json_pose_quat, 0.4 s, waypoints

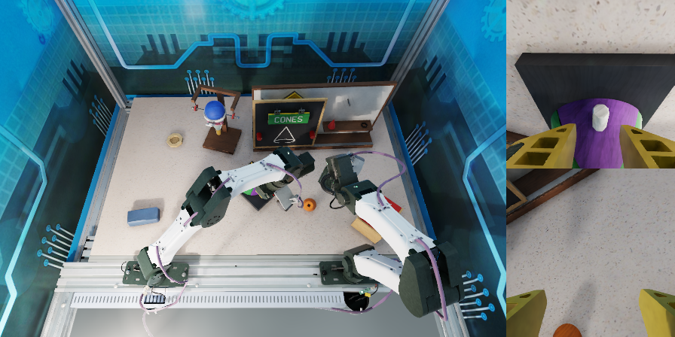R 277 -284 118, 61 -20 -77, -45 -88 -12, 68. L 279 -44 61, 23 27 -94, -71 71 3, 32. Camera -158 -4 961, 50 0 -87, -1 -100 -1
{"right": {"position": [0.277, -0.284, 0.118], "rotation": [0.020, 0.910, -0.239, 0.338], "gripper": 0.068}, "left": {"position": [0.279, -0.044, 0.061], "rotation": [0.160, -0.375, 0.910, 0.081], "gripper": 0.032}}

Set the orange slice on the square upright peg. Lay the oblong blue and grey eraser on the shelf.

{"right": {"position": [0.240, -0.260, 0.101], "rotation": [0.051, 0.909, -0.299, 0.285], "gripper": 0.067}, "left": {"position": [0.259, 0.015, 0.100], "rotation": [0.163, -0.384, 0.906, 0.077], "gripper": 0.085}}
